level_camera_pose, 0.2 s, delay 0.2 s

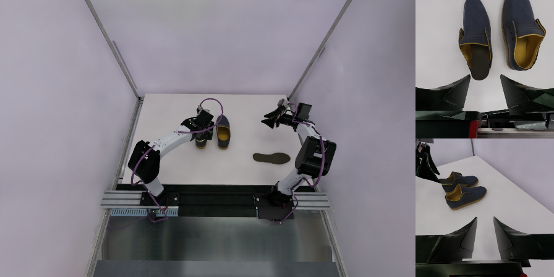R 331 764 575, -85 20 50, 51 2 86, 40. L -32 815 495, 11 80 59, 99 -1 -17, 76. Camera 946, 0 87 50, 100 0 0
R583691394415520550551502586040 L492704374511580559599499483076

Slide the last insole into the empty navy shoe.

L504704367525576560592500462076
